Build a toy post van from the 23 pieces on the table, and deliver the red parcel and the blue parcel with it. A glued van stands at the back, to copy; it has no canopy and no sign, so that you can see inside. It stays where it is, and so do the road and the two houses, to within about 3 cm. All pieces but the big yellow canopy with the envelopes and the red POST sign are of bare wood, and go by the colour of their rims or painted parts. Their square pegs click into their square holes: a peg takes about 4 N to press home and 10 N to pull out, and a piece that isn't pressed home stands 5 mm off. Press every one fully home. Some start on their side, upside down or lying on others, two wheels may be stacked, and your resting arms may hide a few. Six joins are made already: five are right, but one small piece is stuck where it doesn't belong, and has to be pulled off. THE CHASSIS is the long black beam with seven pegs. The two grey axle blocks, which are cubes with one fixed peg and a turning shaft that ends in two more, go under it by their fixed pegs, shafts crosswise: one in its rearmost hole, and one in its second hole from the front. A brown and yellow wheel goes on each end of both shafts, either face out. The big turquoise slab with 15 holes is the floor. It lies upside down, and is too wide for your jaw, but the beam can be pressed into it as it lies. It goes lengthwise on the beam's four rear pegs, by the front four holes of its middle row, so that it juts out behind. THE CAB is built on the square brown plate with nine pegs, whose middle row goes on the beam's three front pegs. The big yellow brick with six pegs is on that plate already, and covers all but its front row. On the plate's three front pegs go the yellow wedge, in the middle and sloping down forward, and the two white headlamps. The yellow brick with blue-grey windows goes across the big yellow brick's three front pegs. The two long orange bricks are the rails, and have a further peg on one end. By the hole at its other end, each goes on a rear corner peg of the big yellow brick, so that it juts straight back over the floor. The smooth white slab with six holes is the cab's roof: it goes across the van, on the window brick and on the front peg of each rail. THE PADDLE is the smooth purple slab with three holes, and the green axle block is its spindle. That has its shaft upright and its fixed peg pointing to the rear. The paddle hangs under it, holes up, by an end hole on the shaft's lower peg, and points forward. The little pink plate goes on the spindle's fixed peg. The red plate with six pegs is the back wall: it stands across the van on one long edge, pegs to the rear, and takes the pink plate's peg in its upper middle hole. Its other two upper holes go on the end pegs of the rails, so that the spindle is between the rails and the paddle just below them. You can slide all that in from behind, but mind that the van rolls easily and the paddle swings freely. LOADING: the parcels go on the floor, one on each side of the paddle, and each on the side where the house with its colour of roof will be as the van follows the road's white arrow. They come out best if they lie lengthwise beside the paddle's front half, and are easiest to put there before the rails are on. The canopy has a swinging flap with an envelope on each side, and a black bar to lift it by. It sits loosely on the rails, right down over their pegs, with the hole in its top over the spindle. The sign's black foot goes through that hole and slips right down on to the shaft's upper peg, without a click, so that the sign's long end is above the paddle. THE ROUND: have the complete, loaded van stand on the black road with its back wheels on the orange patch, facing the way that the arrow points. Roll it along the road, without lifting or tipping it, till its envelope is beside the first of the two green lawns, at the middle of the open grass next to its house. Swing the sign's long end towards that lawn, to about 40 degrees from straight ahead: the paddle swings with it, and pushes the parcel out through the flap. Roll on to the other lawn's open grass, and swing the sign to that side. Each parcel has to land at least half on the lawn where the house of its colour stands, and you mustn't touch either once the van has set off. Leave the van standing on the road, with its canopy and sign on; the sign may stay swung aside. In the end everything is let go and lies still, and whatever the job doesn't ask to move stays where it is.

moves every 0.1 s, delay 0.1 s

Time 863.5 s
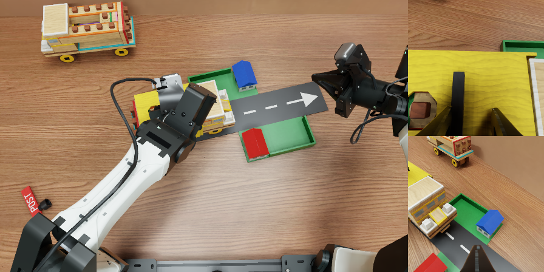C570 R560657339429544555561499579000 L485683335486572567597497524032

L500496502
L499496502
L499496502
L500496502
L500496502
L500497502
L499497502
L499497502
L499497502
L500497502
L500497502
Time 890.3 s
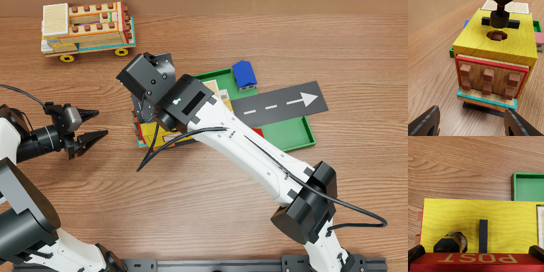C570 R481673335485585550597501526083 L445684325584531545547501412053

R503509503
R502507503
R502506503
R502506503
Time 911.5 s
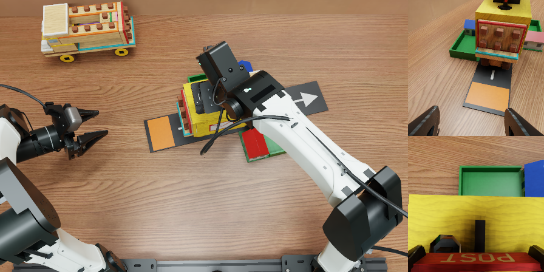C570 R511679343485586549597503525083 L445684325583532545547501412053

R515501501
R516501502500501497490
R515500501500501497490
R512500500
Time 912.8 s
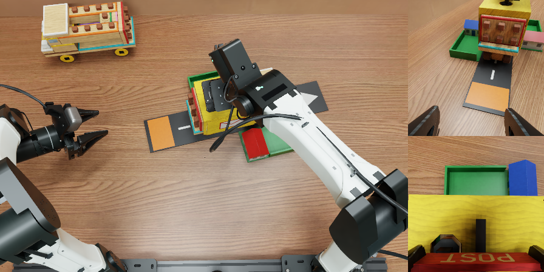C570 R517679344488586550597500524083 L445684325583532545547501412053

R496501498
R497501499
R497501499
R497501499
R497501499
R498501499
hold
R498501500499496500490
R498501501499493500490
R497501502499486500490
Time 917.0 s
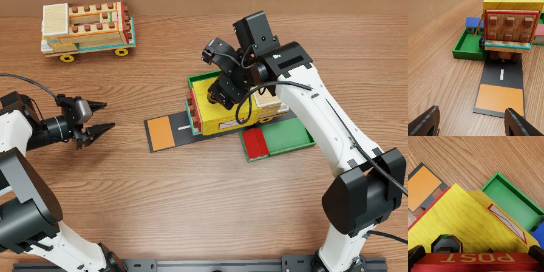C570 R512679347457586528556501583083 L451690337585533541540508409053

L536531555492508497500
L535532556492508498500
L535533557494508499500
L535532557496508500500
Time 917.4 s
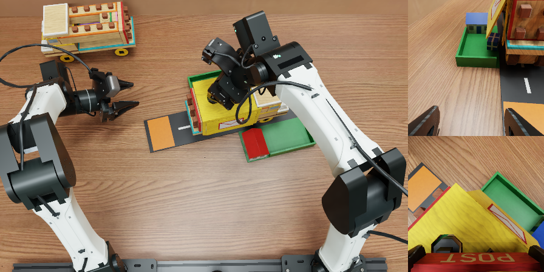C570 R512679347457586528556501583083 L463702356590533529530503405053

L535531556497508500500
L528526546498506500500
L523522535498505500500
L513513519498503501500
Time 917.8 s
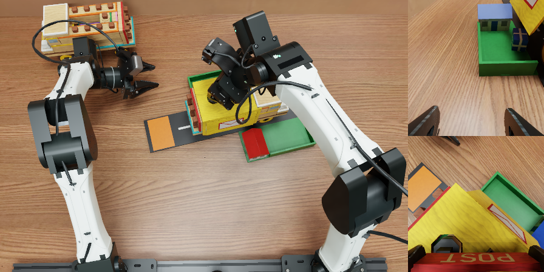C570 R512679347457586528556501583083 L473711372592533521522502402053

L506506510
L503503503
L503503502
L503504501
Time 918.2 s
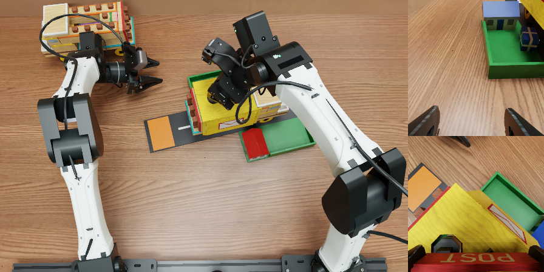C570 R512679347457586528556501583083 L474711374592533520521501402053

L503504501
L503504501
L503504501
L502503500
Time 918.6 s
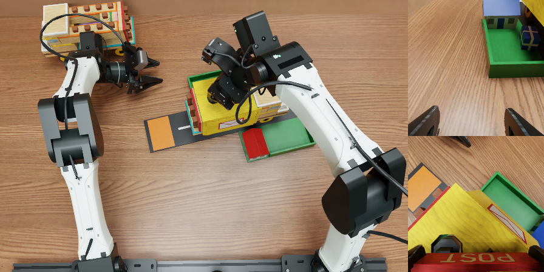C570 R512679347457586528556501583083 L474712374592534520521501402053

hold
hold
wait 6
R502500499500506500490
R504500499500513500490
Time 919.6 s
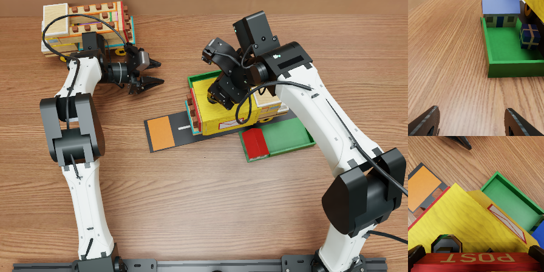C570 R512679347458586529557501582083 L475713374592534519520501402053

R506501497500520500490
R508501497500525500490
R508501496499528500490
R508501496498530501490
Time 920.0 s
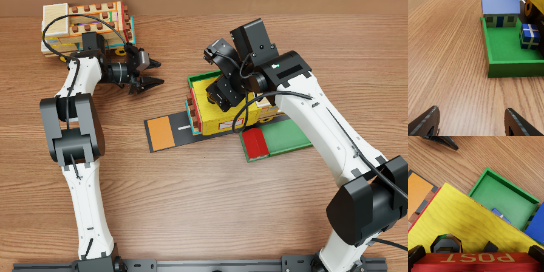C570 R513679346465586538573500569083 L475713374592534519520501402053

R511501496499530501490
R513501497499530502490
R519501498499528502490
R523501500499525501490
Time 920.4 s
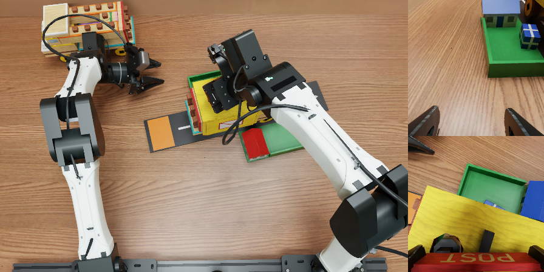C570 R515679345476586545589500546083 L475713374592534519520501402053

R530501502500519501490
R535501505500514501490
R543501508499509500490
R547501510499505500490
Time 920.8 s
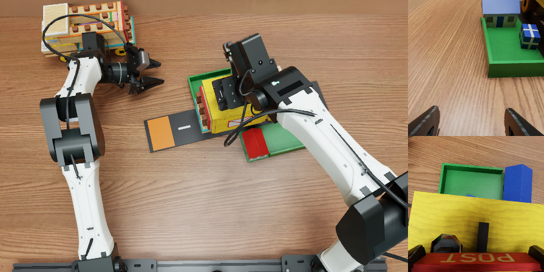C570 R525679346484586548595501530083 L475713374592534519520501402053

R534501507
R532501506
R529501506
R524502504500496501490
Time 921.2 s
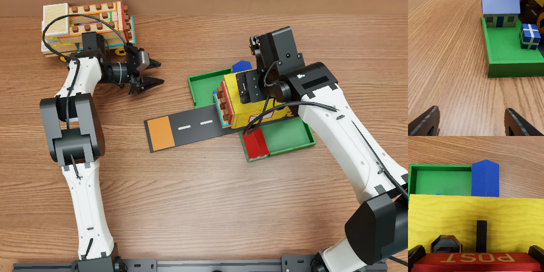C570 R537679349487586549597500525083 L475713374592534519520501402053

R522501504500496501490
R518502503500496501490
R516501503500495502490
R512502502500496501490
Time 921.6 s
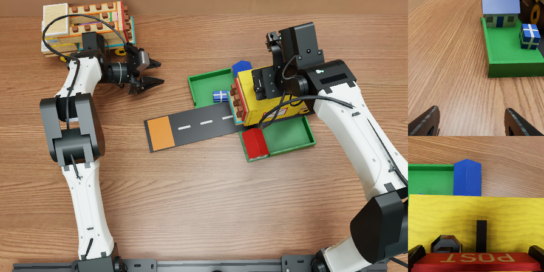C570 R545679351488586549597500525083 L475713374592534519520501402053

R510501501500496501490
R508501501500496501490
R508502501500496502490
R508501501500496501490
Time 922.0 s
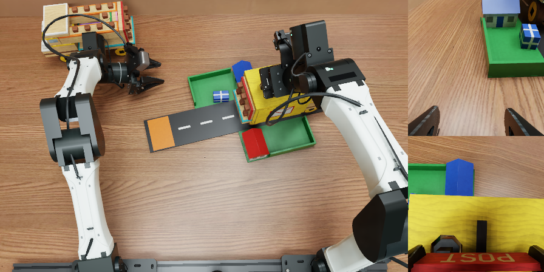C570 R549678352488586549597499525083 L475713374592534519520501402053

R505501500500496502490
R504501500500497502490
R505501500500497502490
R504501500500497502490
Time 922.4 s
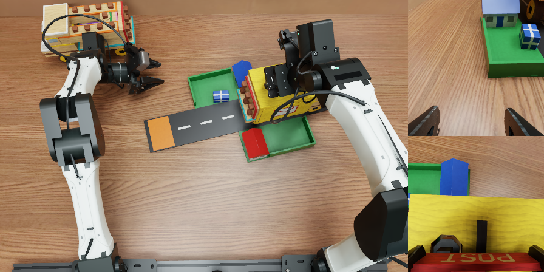C570 R551678352487586549597500526083 L475713374592534519520501402053

R503501500500497501490
R501501499500497501490
R500501499500497501490
R499501499500497501490
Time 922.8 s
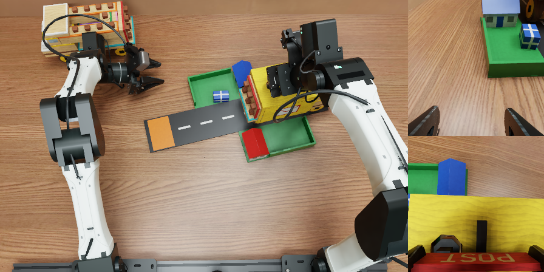C570 R552678352488586549597499526083 L475713374592534519520501402053

R499501499500497502490
R499502499500497502490
R499501499
R499501499
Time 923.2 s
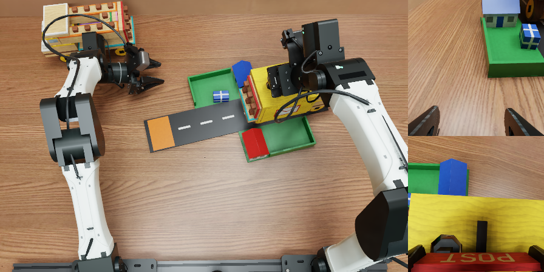C570 R552679352486586549596500528083 L475713374592534519520501402053

R499501499
R499501499
R499501499
hold
R500501498499504500490
R500501497499508500490
R501501496500515500490
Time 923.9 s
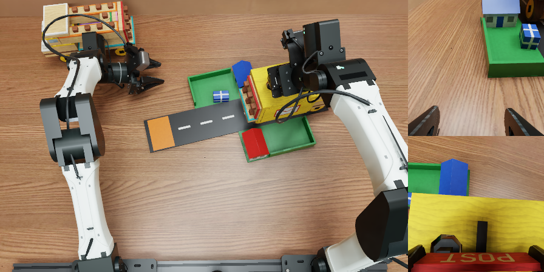C570 R552679352485586549596501527083 L475713374592534519520501402053

R502501495500521500490
R502501493499525500490
R502500493499527500490
R501500494500528501490
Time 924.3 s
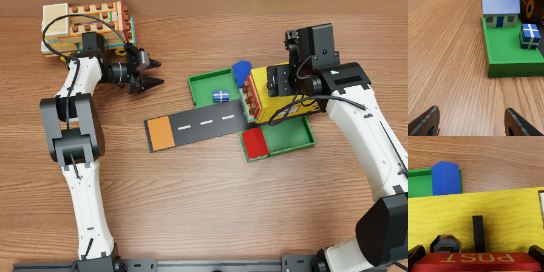C570 R552679351495586551600501508083 L475713374592534519520501402053

R501500494500529501490
R501500493500529501490
R500500494500529501490
R499500495500528501490
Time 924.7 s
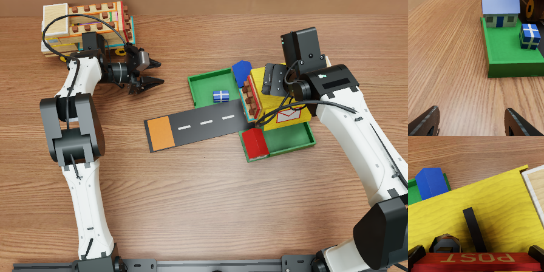C570 R553678349509586550598501482083 L475713374592534519520501402053

R498500497500526501490
R498500498501523501490
R498500499501520501490
R498500500501515500490
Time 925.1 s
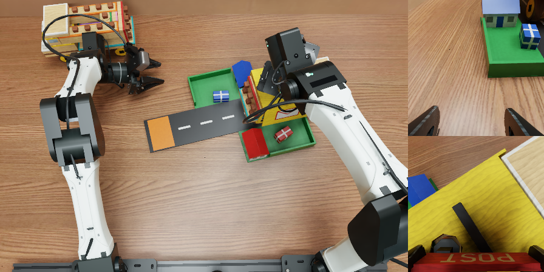C570 R553678347519586547592501460083 L475713374592534519520501402053

R497500501501512500490
R498500502501508500490
R498500502500506500490
R498500502500504500490
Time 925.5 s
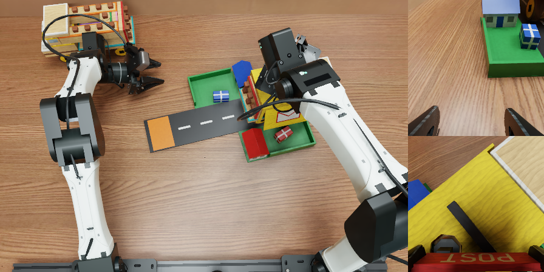C570 R552679347522586546588502453083 L475713374592534519520501402053

R498500503
R498500502
R498500501
hold
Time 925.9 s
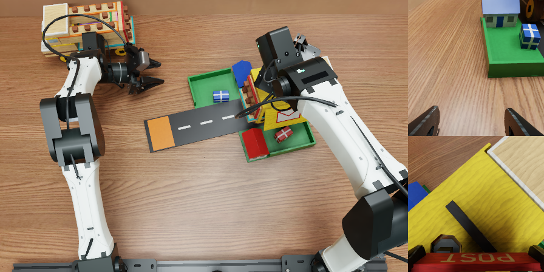C570 R552679347524586545587502451083 L475713374592534519520501402053

hold
hold
hold
R499500501500499500514
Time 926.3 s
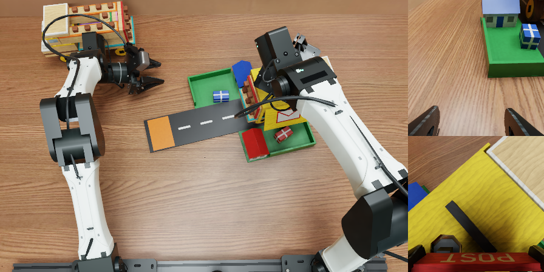C570 R552679347524586545587501450083 L475713374592534519520501402053

R499500501500499500512
R499500501500499500510
R499494502
R499490502503499501500
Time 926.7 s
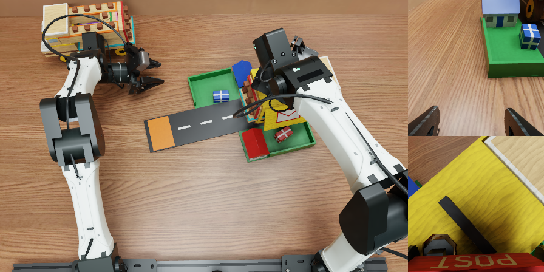C570 R552681346526587542587498450093 L475713374592534519520501402053

R499490502503499501500
R499490502503500501500
R499490502503500502500
R499491502503500502500
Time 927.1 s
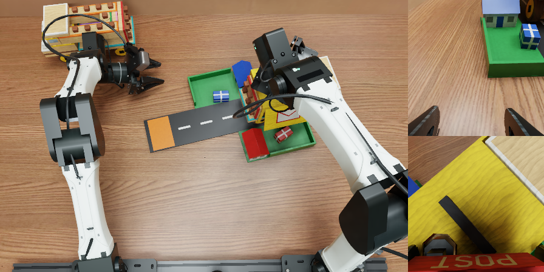C570 R552681346526587542587498451093 L475713374592534519520501402053

R499491502503500501500
R500492502503500501500
R500495502
R500497501
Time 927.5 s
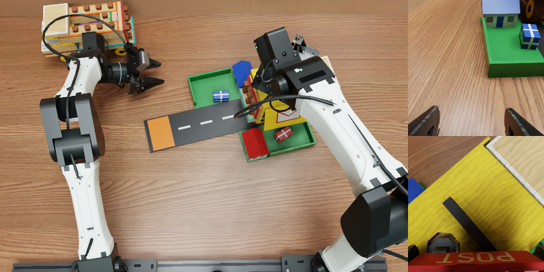C570 R552679347524587544587500451093 L475713374592534519520501402053

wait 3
R499498500
R498496500
R498492499
R498490497
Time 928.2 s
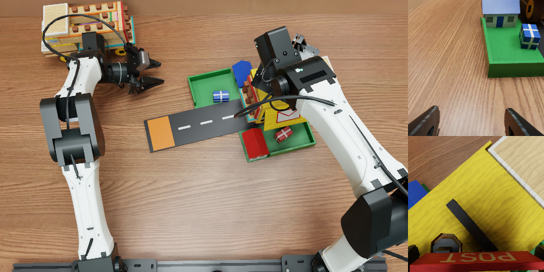C570 R552678347524586545587502451093 L475713374592534519520501402053

R498488494
R498486492
R498481492
R498479491
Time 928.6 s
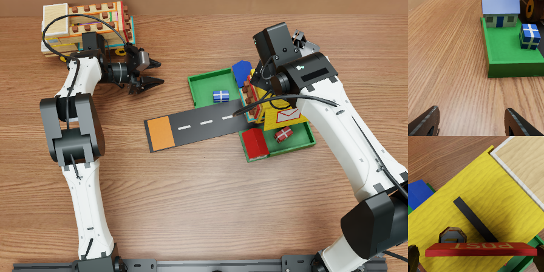C570 R551673345523586544588500453093 L475713374592534519520501402053

R498475491
R497472490
R499480493
R500491497
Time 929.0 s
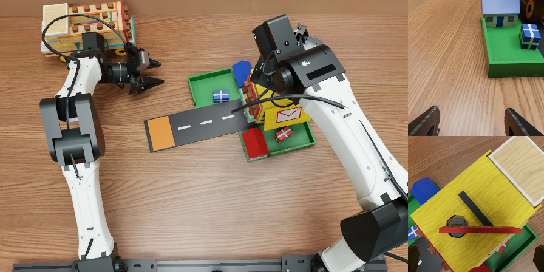C570 R549664343522586546588502453093 L475713374592534519520501402053

R503500497499503499500
R503503497498503499500
R503503498499502499500
R502503498
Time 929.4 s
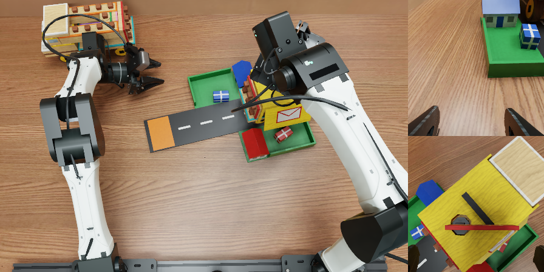C570 R549663343522586546588502453093 L475713374592534519520501402053

R502504498
R502504498
R501504499
R501504499
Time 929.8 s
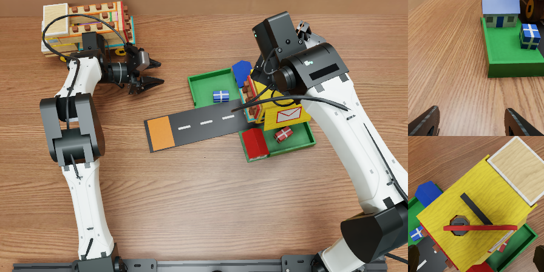C570 R549663343523586546587502451093 L475713374592534519520501402053

R501504499
R500504499
R500504499
R500504499
R515504491496499499500 L501495497
R531504482494498499500 L502489493
R551505471493495500500 L502480484498498501500
R564504465494492502500 L501471477497497502500
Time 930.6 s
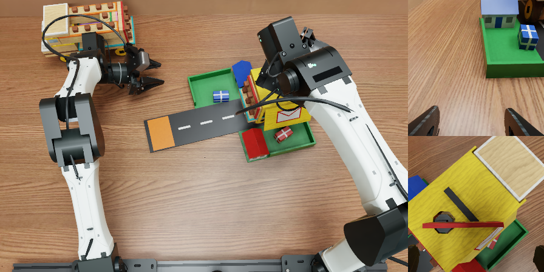C570 R558667337526588539587496451093 L475711372592534519520500402053

R567510463496489504500 L487468467490489508500
R563519464496486504500 L473473460482482514500
R559529465496484503500 L459481453473472519500
R555533467497482503500 L447488452469464523500
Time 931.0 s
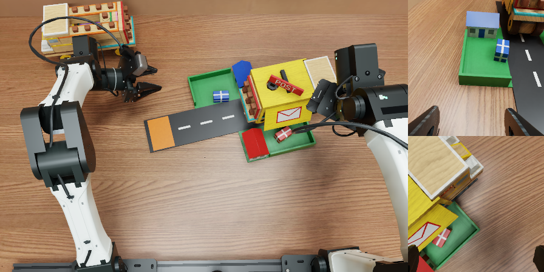C570 R584672324523590536588497452093 L471698359586544525532491406053

R544532473498482502500 L442495450467458523500
R534529479500482502500 L441497449467454523500
R514517491501484502500 L441500448469450521500
R501507498501487502500 L440501446471447519500
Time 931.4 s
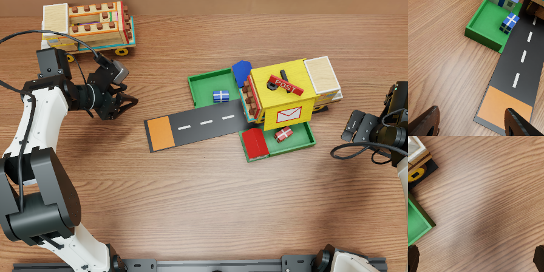C570 R599683314519592535591496460093 L455690343560570540570480431053

R495499505503490502500 L439501446474444518500
R497497505504494502500 L438500445477441517500
R498497504503496502500 L438499445481440516500
R498497503503497502500 L437498445484439515500
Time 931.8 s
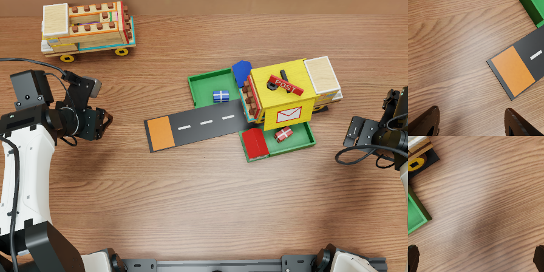C570 R598683314516592536594497466093 L439684326523585547597484480053

R498498503502498501500 L443500452488445514500
R499498502 L450502458490451512500
L465508471492466508500
L476510481493478506500
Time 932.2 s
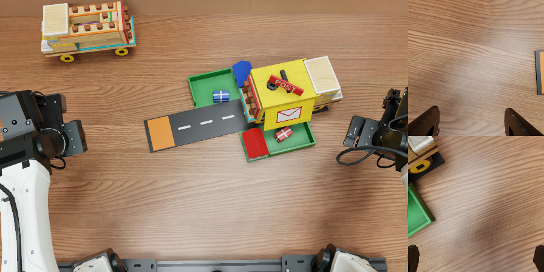C570 R598683315514591538595499468093 L427680315493589545596494526053

L484512488494487504500
L488512490495492503500
L491512492495494503500
L492511492495495503500
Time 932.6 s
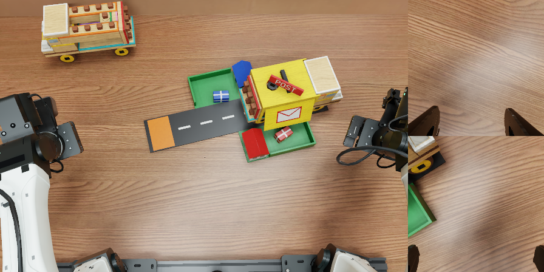C570 R598683315514591538595499468093 L424681313488590543594497533053

L493508495497496502500
L495506497498498501500
L497504499
L499502500
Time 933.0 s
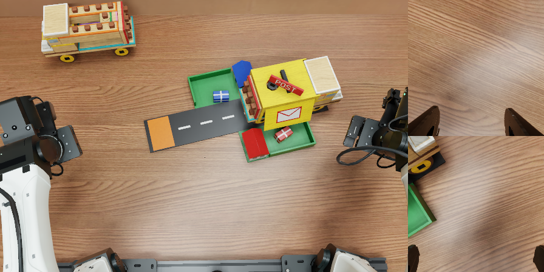C570 R598683315514591538595499468093 L423683311485591540593499536053

hold
hold
hold
hold
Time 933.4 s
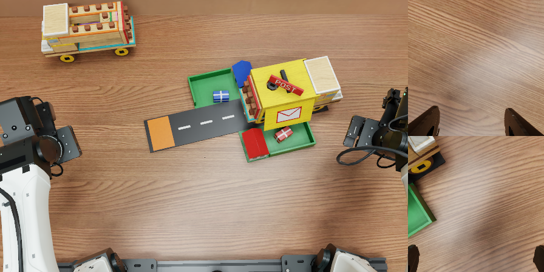C570 R598683315514591538595499468093 L423683311485591540593499537053

hold
hold
hold
hold
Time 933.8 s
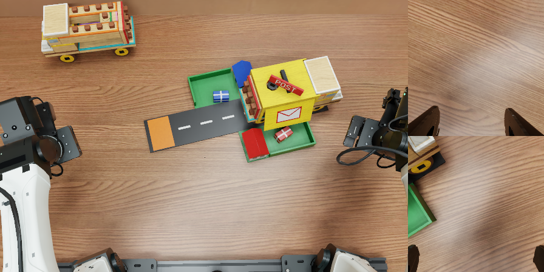C570 R598683315514591538595499468093 L423683311485591539593499537053

hold
hold
hold
hold
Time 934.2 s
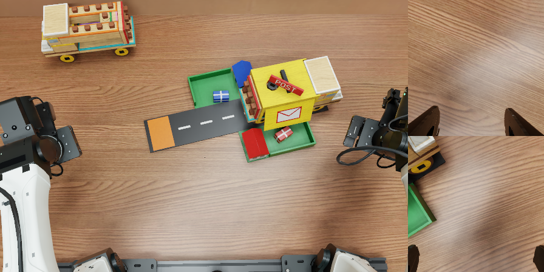C570 R598683315514591538595499468093 L422683311485591539593499537053

done
